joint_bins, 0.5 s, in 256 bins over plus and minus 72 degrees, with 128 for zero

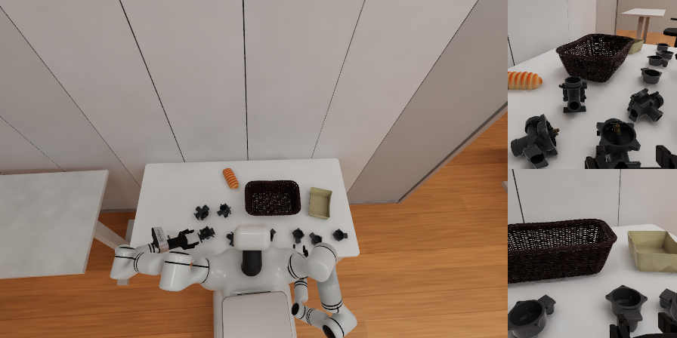R joints -50 109 -152 -73 50 -56 -31, 162 -249 59, 90 -15 -42, -16 -99 0, 43. L joints -16 -73 -2 -36 157 80 -24, 234 275 90, 37 -81 -46, -91 -41 0, 62. Camera -190 -2 1444, 51 -3 -86, -5 -100 0

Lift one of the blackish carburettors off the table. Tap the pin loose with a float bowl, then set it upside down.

130 130 128 131 128 127 129 172 128 128 129 128 127 128 128 255
